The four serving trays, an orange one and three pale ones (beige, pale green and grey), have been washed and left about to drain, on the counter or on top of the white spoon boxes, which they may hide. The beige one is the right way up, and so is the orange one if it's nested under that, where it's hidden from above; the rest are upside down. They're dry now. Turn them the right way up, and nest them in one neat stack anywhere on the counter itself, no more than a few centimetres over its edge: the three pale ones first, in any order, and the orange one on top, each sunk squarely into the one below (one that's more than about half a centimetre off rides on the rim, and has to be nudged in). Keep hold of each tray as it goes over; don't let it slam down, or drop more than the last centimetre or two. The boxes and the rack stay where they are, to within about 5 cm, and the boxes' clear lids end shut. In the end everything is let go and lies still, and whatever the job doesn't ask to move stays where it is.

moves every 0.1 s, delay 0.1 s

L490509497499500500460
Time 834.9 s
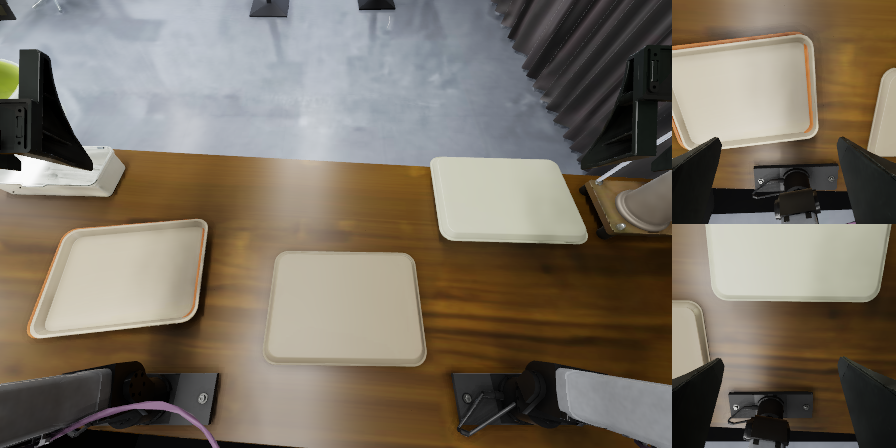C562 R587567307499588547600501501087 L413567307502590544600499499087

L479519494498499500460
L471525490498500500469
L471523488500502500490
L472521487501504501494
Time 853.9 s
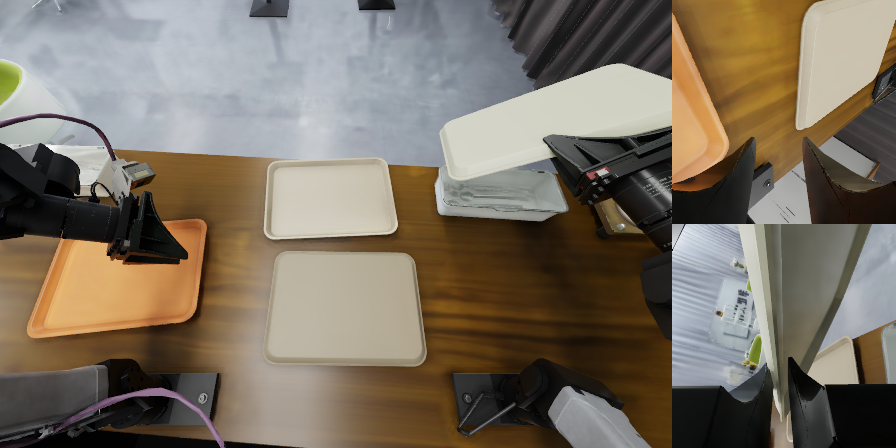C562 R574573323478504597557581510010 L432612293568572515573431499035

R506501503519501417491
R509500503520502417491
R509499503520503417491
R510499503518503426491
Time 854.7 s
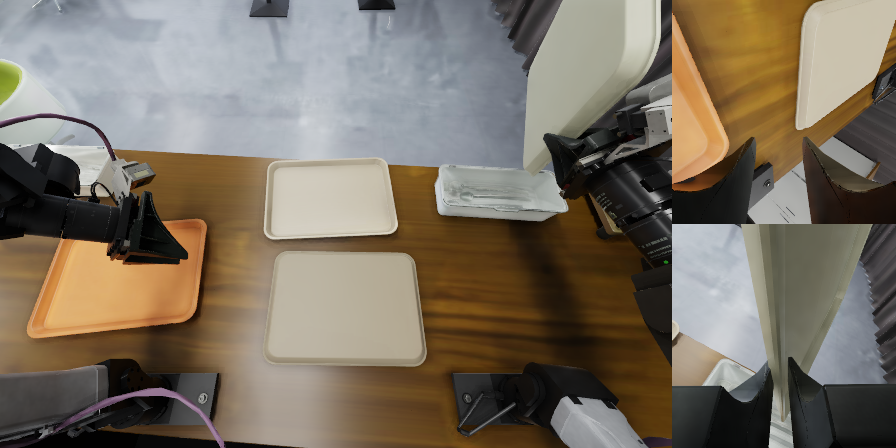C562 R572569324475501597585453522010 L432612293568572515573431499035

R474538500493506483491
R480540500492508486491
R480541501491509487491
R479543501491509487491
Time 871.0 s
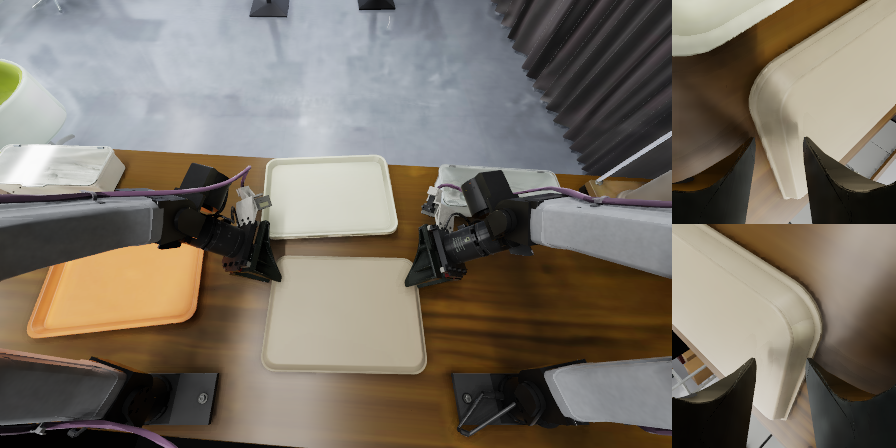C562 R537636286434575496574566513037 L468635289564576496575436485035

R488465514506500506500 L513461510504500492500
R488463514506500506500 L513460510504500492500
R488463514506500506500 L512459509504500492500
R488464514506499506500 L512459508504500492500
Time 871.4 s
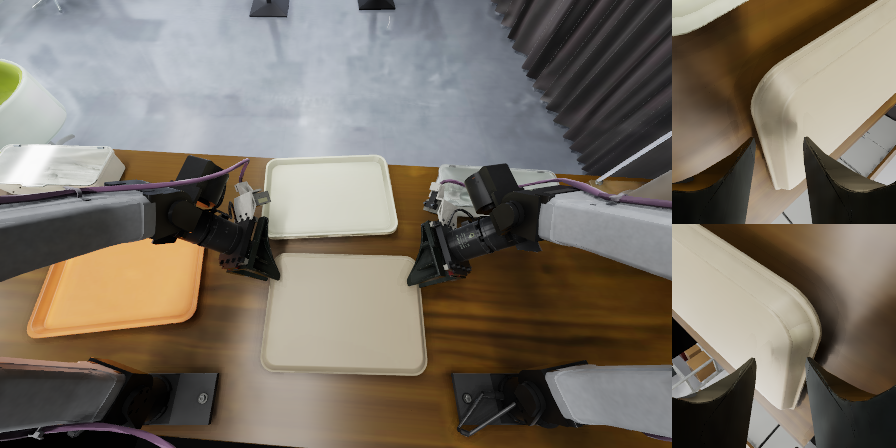C562 R537631286434575496574566513037 L468630289564577495576436485036

R488465513507500506500 L513460509504500491500
R488470513507500506500 L513466508504500491500
R488475511506500506500 L513471507504500491500
R488478511505499506500 L512473506503500491500
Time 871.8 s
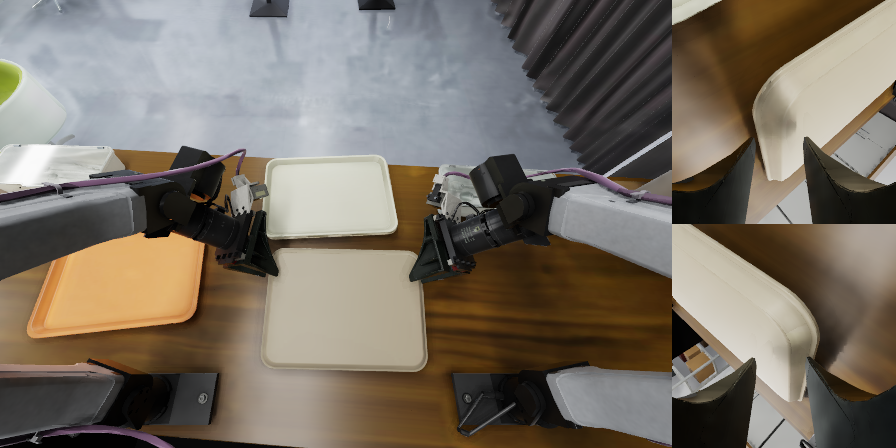C562 R537627287434575497574566514037 L468626290564577496576437485036

R488479510505499506500 L512474506503501491500
R488479510505499506500 L512474506503501491500
R488480510505500506500 L512475506503500491500
R488481508504499507500 L512477505503500492500
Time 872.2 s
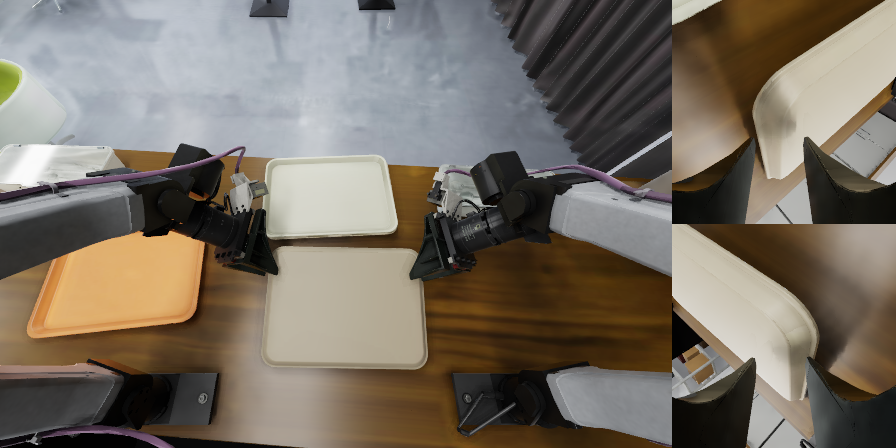C562 R537626288435576498575565515037 L468625291564577497576437484036

R488485504502499507500 L512481502501501492500
R488487502501499506500 L512484500499501492500
R489488501500499506500 L512485500499501492500
R489488501500499506500 L512485500499501492500
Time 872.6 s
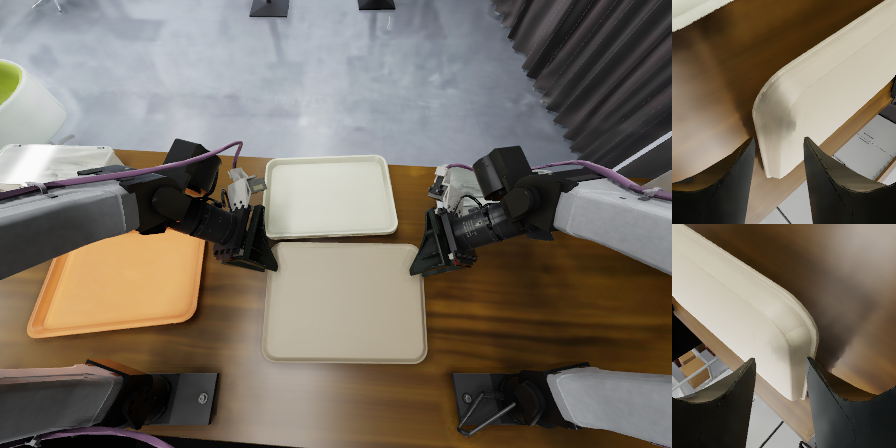C562 R537625290435576500575565516038 L468623292564577499576437483036

R489488501501499507500 L512485500499501492500
R488488501501499507500 L512485500499501492500
R489488501500499507500 L512485499499501492500
R489488501500499507500 L512485499499501492500
R488488501500499507500 L512485499499501492500
R488488501501499507500 L512485500499501492500
R489488501500499507500 L512485499499501492500
R487488509500499507500 L511485507499501492500
R486488517500498507500 L510485514499500492500
R484489530500498507500 L508486526499500492500
R484493536498497507500 L507491532497501492500
R485494525498497507500 L509492522497502491500
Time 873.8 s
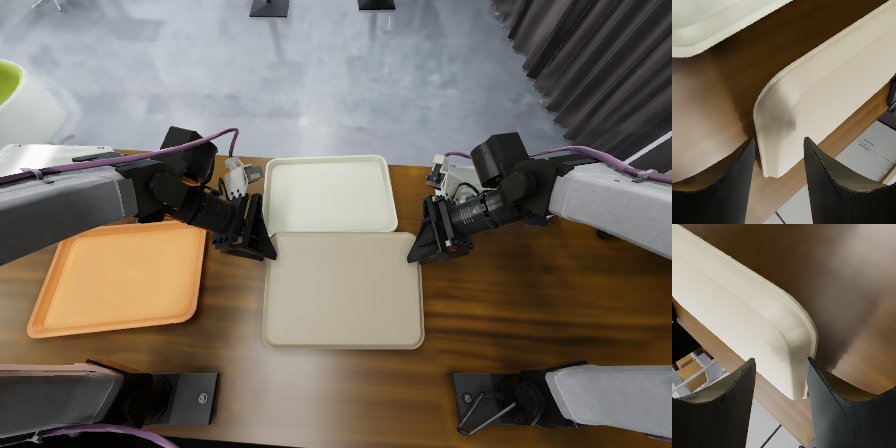C562 R536624297435576501575564517038 L467621298563577502577438484036

R485494526499497507500 L509492522498502491500
R485494529499497507500 L509491524498502491500
R484495538499497507500 L508492533498502491500
R485495538499497507500 L508493533497502491500
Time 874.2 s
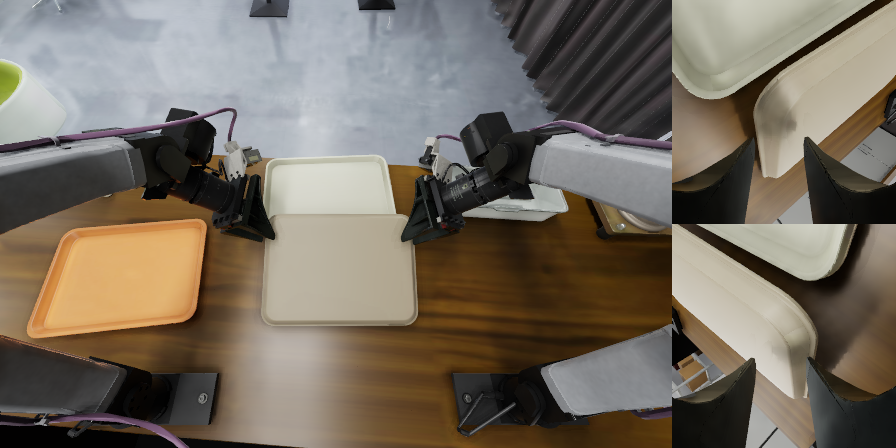C562 R534623307435576500575564518038 L466621308563578503577438485036

R485496539499496507500 L508493534497502490500
R484496541499496507500 L508494534498502490500
R486497528499497507500 L509495522498502491500
R486499526499497507500 L509496521498502491500
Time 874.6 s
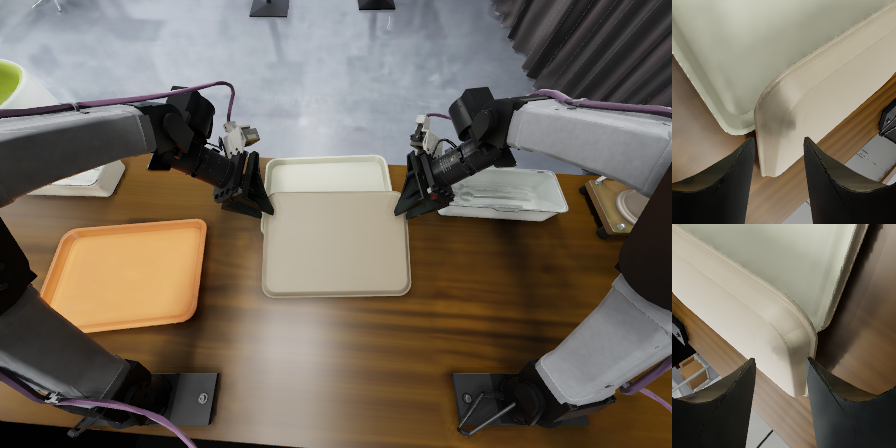C562 R532623321434576499574564519038 L464621321564577504577437486036

R486499528498496506500 L510496523497502492500
R485502533499496506500 L509499528497502492500
R485506530499496506500 L509503525497502492500
R486510525499497506500 L509507520497502492500
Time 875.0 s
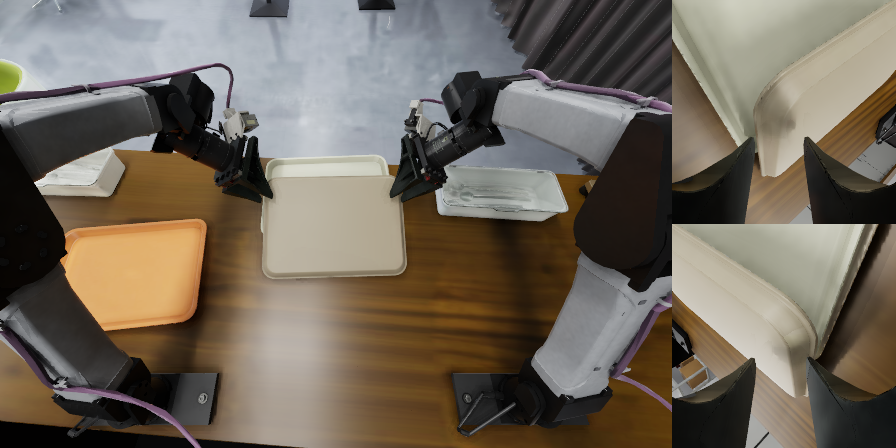C562 R531623332434575498574565519038 L462621331564577505577437487036

R487513522499497506500 L510510517497502492500
R488514519498497506500 L509511515497502492500
R489516518498497505500 L509511514497502492500
R494514513498497505500 L505509509497502493500
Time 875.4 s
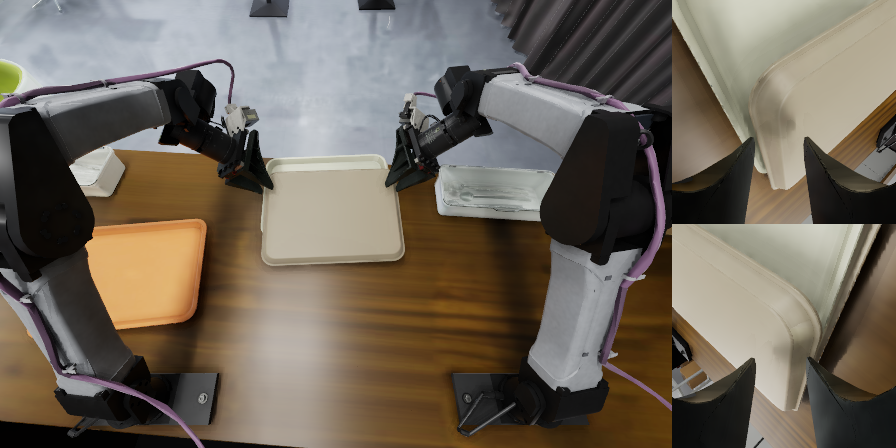C562 R530626340433574497573566520038 L461624338564576505576436488036

R499512508499497504500 L502507504497502493500
R504509503499497504500 L498504500498502493500
R510508502500498503500 L494503499498502494500
R515503502 L488498498498502496500
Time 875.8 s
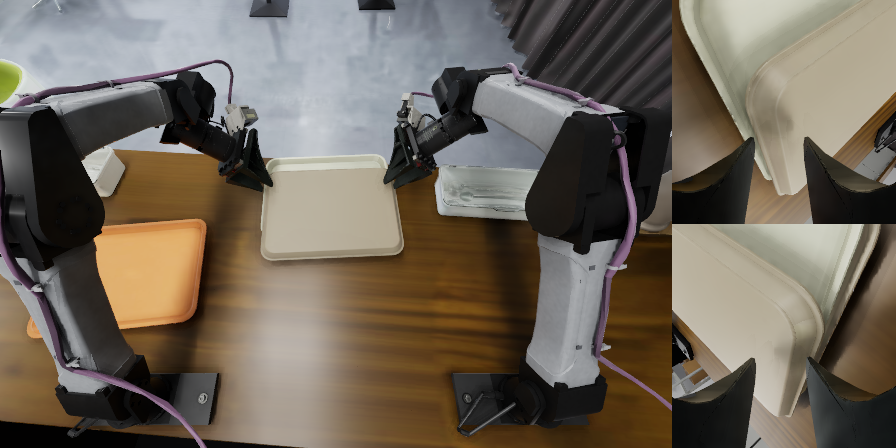C562 R529627342430572496570569521038 L461625340568574504573433488036

R522500502 L482497499
R525499505 L478498502
R525500507501500497500 L478498503
R519498494501504498509 L475493498500500503500
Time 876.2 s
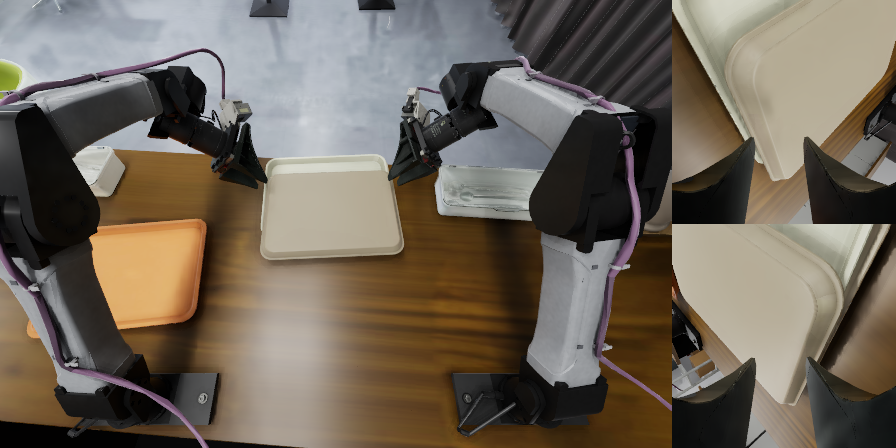C562 R531623342428569494567572521038 L458620339570571502571430488036

R513497482501507500509 L470487494500499505500
R506494467499511501506 L463482491501498507500
R500484464500514502500 L458476490504498509500
R498483467498515502500 L460473492507499510500
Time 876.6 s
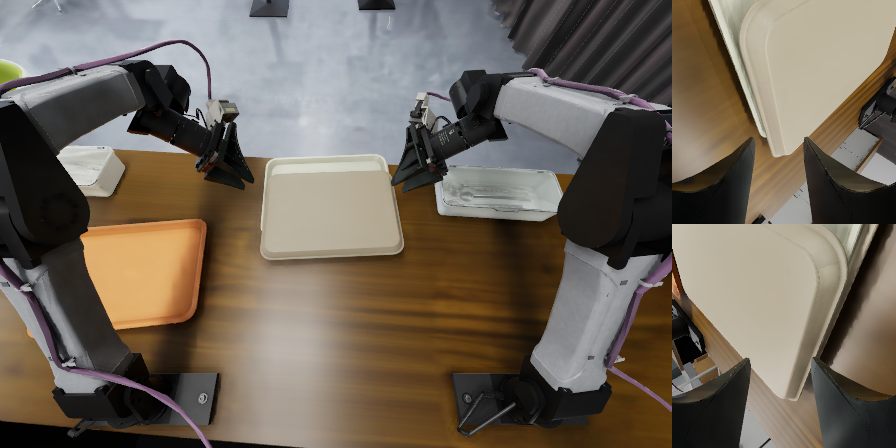C562 R532622336425567501565573520046 L452617336570572500572431493036

R493491466495516502500 L457480490507499510500
R487501466494516502500 L454490486505500511500
R482506462492516502500 L449497481503499511500
R490506473491513500500 L461503483501500510500
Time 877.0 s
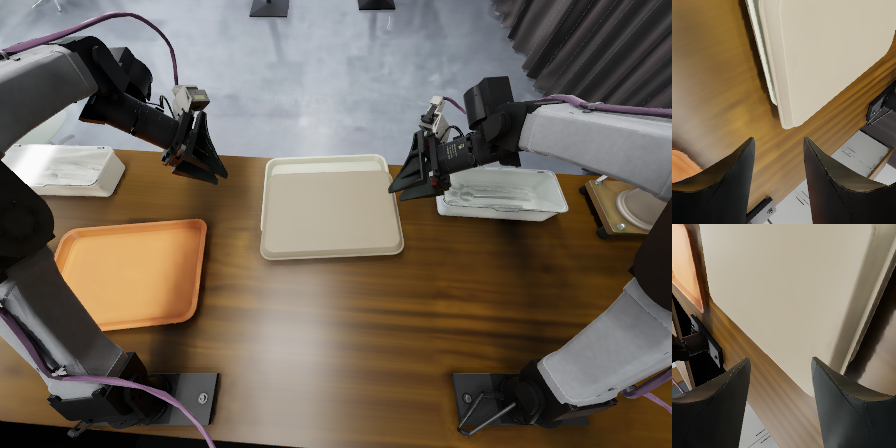C562 R527617327422561514563577515046 L441609333565575506576435491036

R493506478492514499500 L462507480500500509500
R494509481495515499500 L460509476499500509500
R491510476494516499500 L454509472499500510500
R496509482494514498500 L460507477500500509500
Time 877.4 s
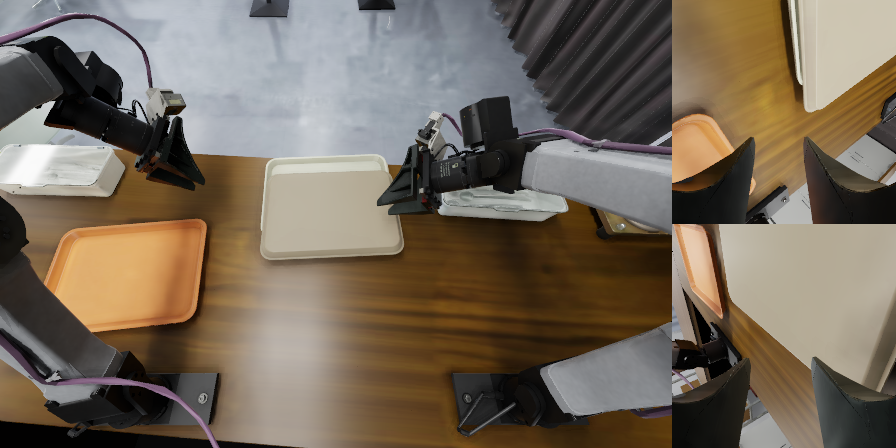C562 R521615319420557520559580508046 L430609329561579508579439492036

R496511484494516498500 L461507476500501510500
R494513483496519499500 L459508473499501510500
R492513479495520499500 L457508471498501510500
R494512482494521499500 L453508470498500510500
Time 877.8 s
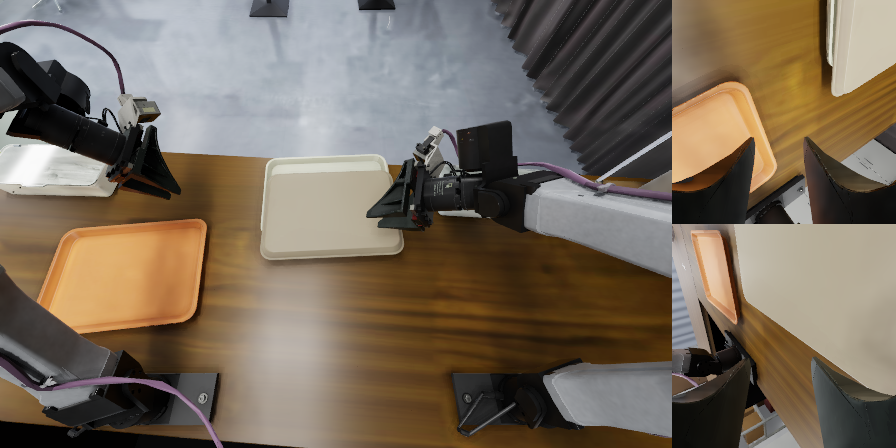C562 R515615311419553527555583503046 L420610324556582511583444493036

R497513488494522499500 L453508469498500510500
R498514490495522499500 L452508468498501510500
R502515496495519498500 L464507474498502509500
R502515496495521499500 L465507473497502509500
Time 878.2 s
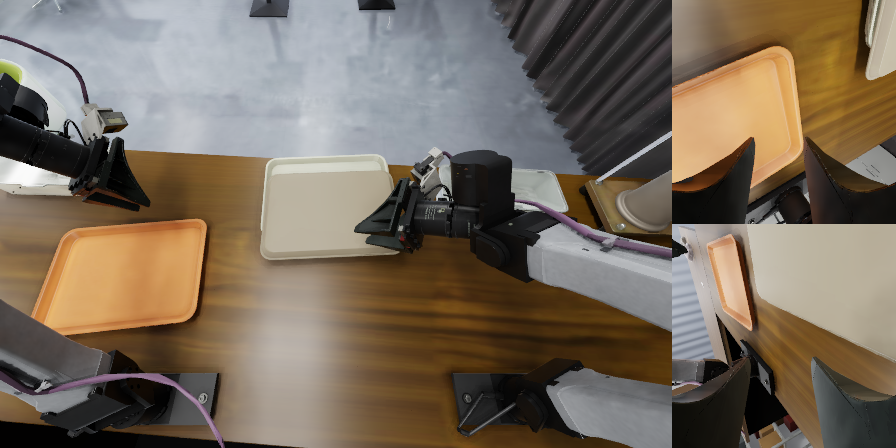C562 R510614304420549535551586495046 L406611318551585513586449495036

R500514495497523500500 L462507471497501509500
R500514493497523500500 L461506470497501509500
R501513496497524500500 L458507468497500509500
R503514500498526500500 L458507467497501510500
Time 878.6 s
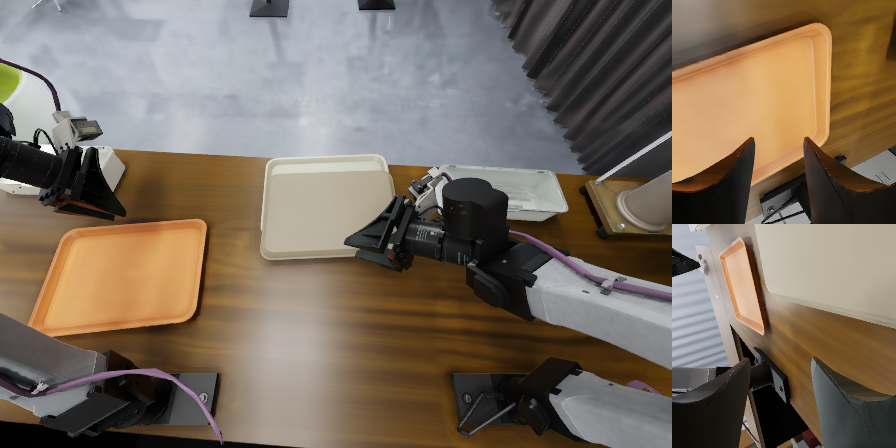C562 R505614297422546542546588489046 L396611313545588515589455496036

R505514502498525500500 L463507469496501509500
R507517505498527501500 L462506468496501510500
R506520507499530502500 L460506467496500510500
R509520509499527500500 L468505470496500509500
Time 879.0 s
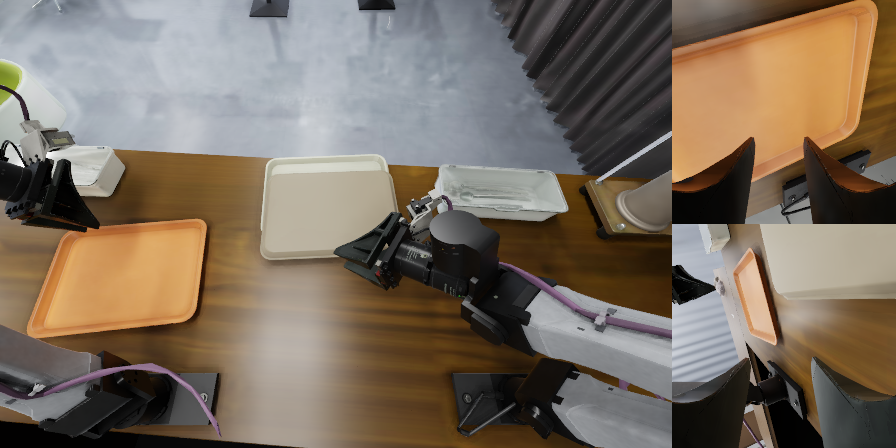C562 R500614293426542552539591483046 L385612308539591516592461498036

R513526513498529499500 L468505471496500509500
R514531515498530500500 L468505471496501510500
R513535513498532501500 L464506470496500511500
R515538514498534501500 L461506469496499512500
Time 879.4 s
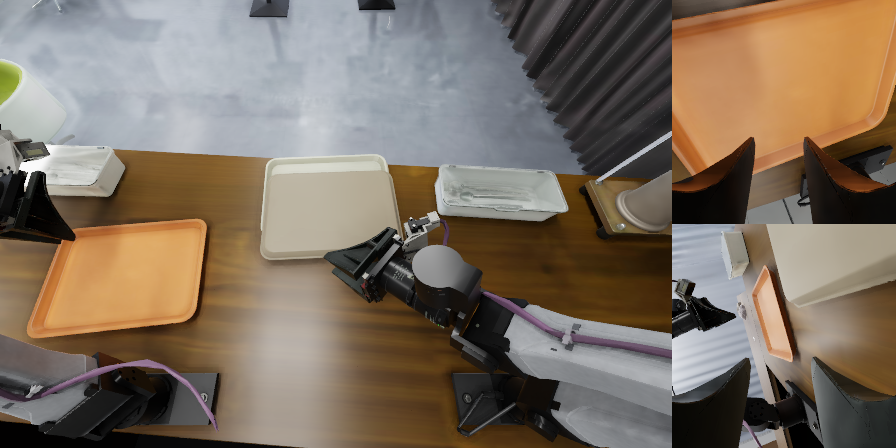C562 R495617291432537564529593478046 L375613302532593517595467500036

R518534515498535501500 L463505469495499512500
R520531517499535502500 L466505469495499512500
R522525517501535503500 L469505471495499512500
R521523517502534503500 L472505472495498511500
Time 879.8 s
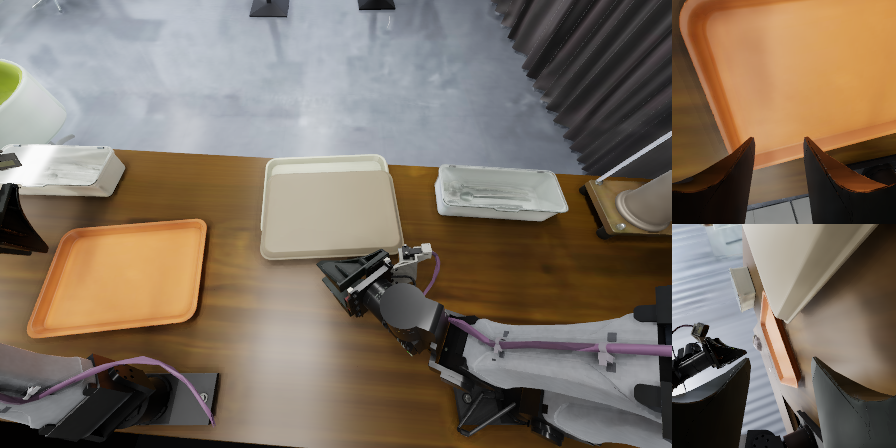C562 R492625290444535575519594470046 L364614297522596519597477503036

R520517518502530502500 L478508475495498511500
R516510519504526503500 L482512476495498511500
R516506517504520502500 L489515479494498510500
R515507514504516499500 L493517480494497510500
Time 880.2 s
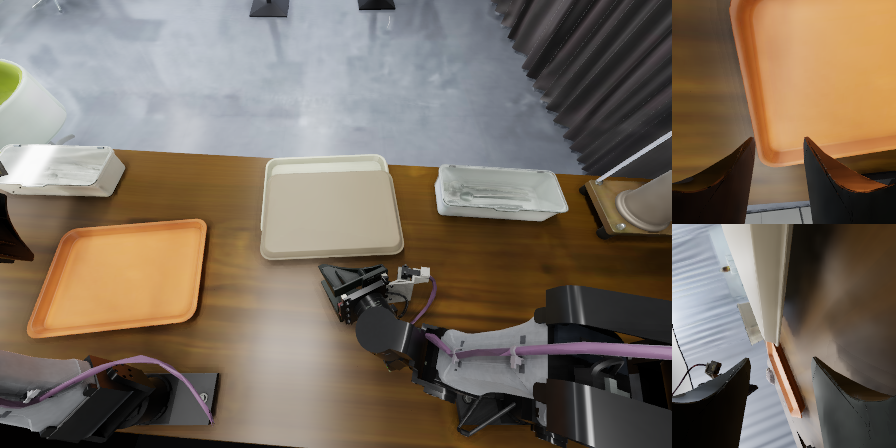C562 R492630291457535584509594466046 L358616294511597521599488505036

R516505513504513498500 L496519482494496509500
R514503512504511498500 L498519482494495508500
R515503511504510497500 L499514483494496505500
R515503510504510497500 L500513484493497503500
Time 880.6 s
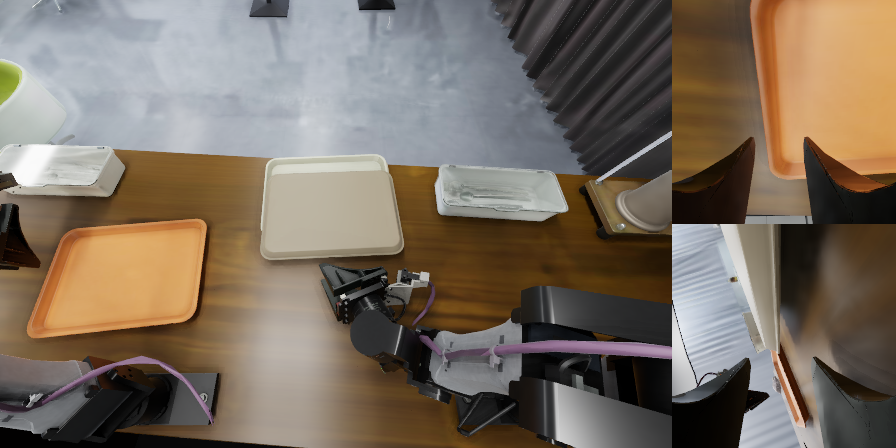C562 R492631292460534585507594466046 L356622293502598521600496508036

R514503510504509497500 L500512487494498503500
R514503510503509496500 L500512487494498503500
R513502509503508496500 L501512487494498502500
R511500508503507498500 L500512487495498502500
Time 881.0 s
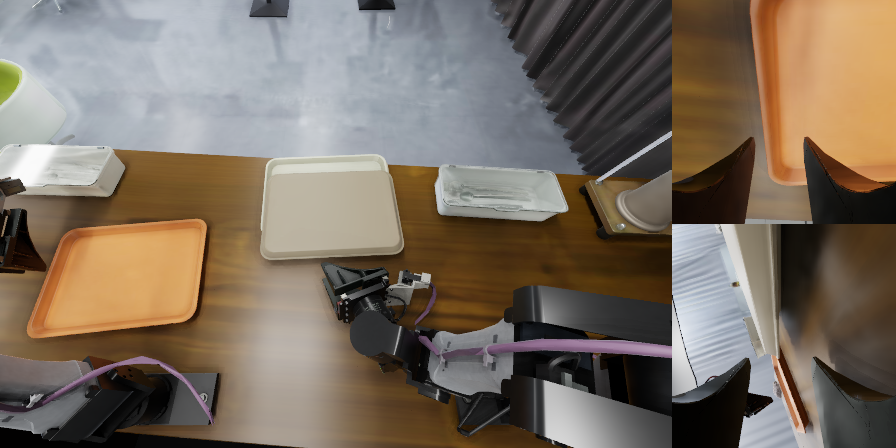C562 R493632293463533587507594467046 L356625292500598521600498509036

R508499506502505499500 L500512488495499502500
R506500504501503499500 L501512487494499501500
R503500502 L501512487494499501500
L500511487494499501500
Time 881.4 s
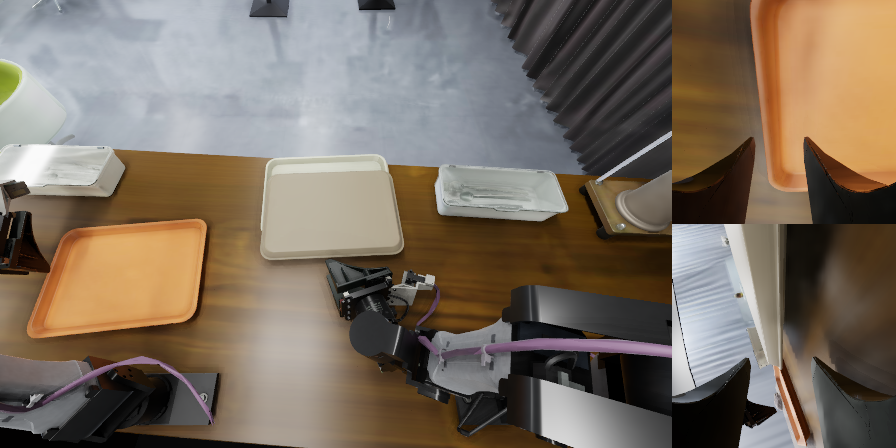C562 R495631294468531589506595469046 L356627292499598521600499509036

L501510487494499501500
L501509487494499501500
L501509487494499501500
L501508487494499501500
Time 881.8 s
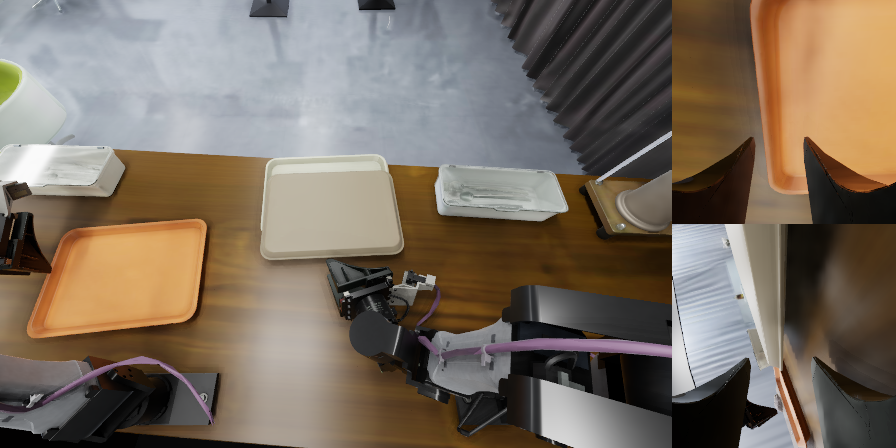C562 R495632295468531589506595469046 L356627292499598521600499509036

L500507488494499501500
L500506490495499501500
L499503493497499500500
L500503496
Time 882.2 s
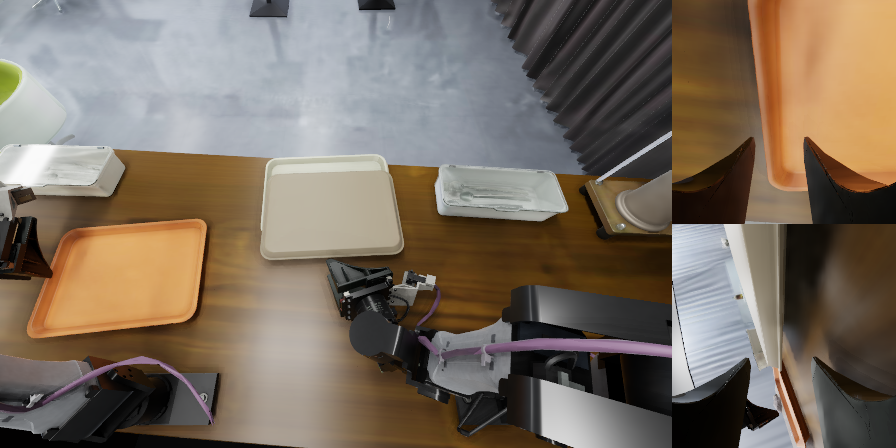C562 R495632294468532589507595469046 L356629290498598517600500510036

L500501498
L500501498
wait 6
R500501507
R499501514
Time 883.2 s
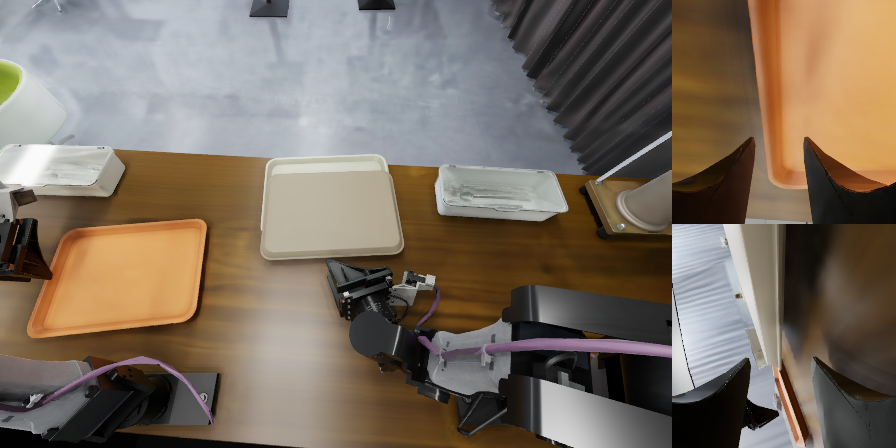C562 R495632294468532589507595469046 L356629290498599516600501510036

R497502525
R494505531
R492506529
R491506524500498498500
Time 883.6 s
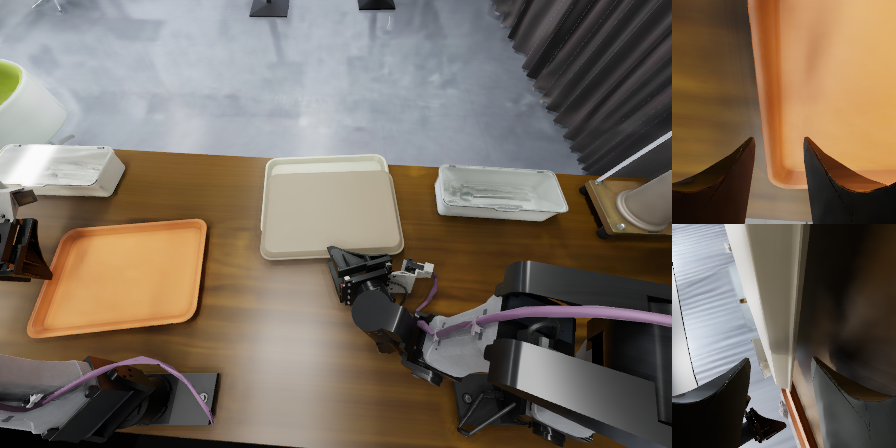C562 R496632302469532590504595468046 L356629289498599516600500510036

R492504515500497498500
R494503509
R496504504
R496503504
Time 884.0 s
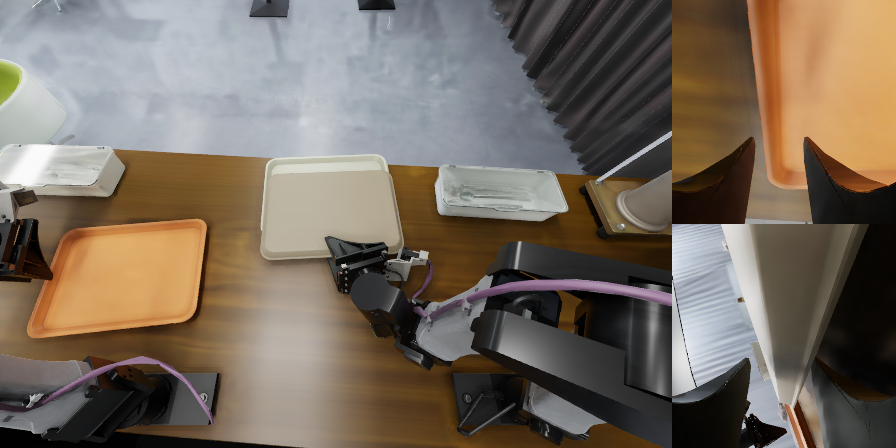C562 R494632307468532589505594468046 L356629289498599516600500510036

R497501504501500499482
R497500504501500499482
R497495504502500499462
R497490505503500499471
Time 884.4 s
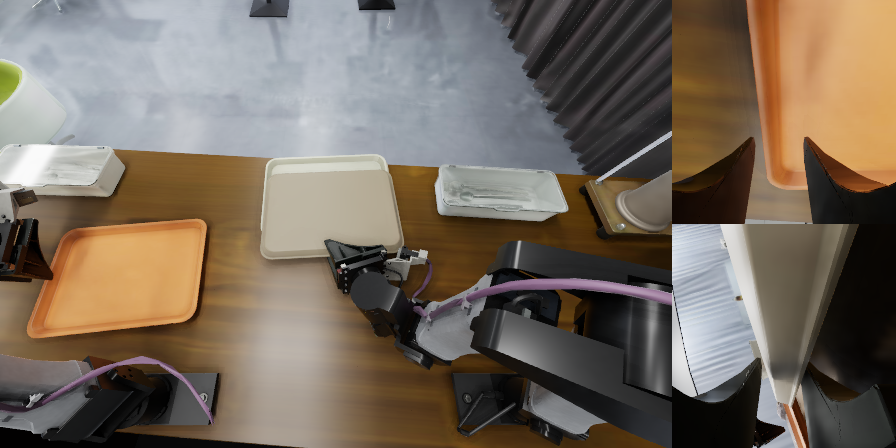C562 R494632307468532589506594468026 L356629289499599516600500510036

R498480506507500499478
R499469508510500499478
R499458514513500499479
R500452518515501499481
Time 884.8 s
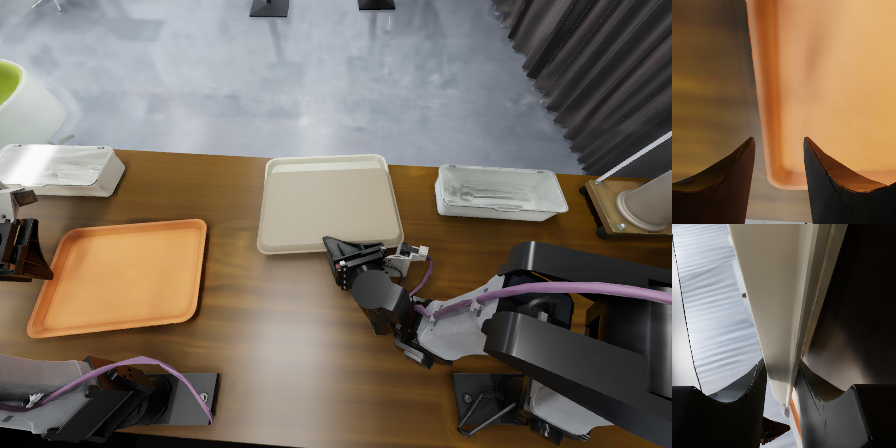C562 R493627308467527590505596473019 L356629289499599516600500510036

R499445523515501499483
R497440525515500499485
R495428526514500500486
R494421525513499501487
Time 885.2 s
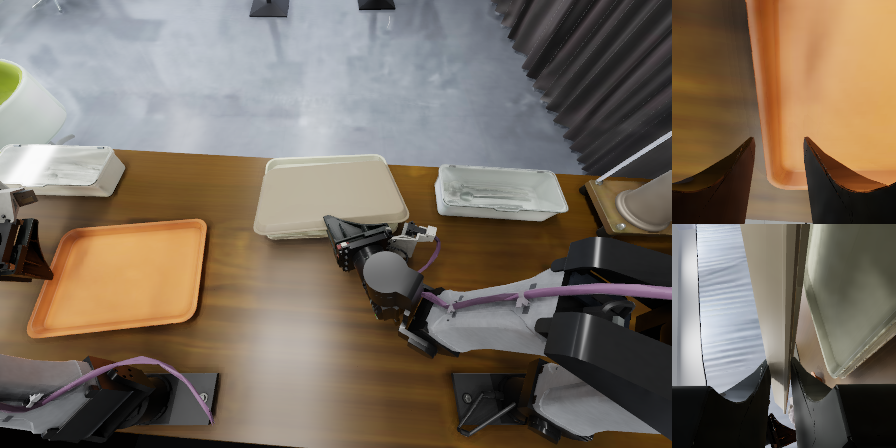C562 R494613315469517593506599484014 L356629289499599516600500510036

R494418522511498501488
R494418521510498501490
R494422518511498504491
R495421517512498507491
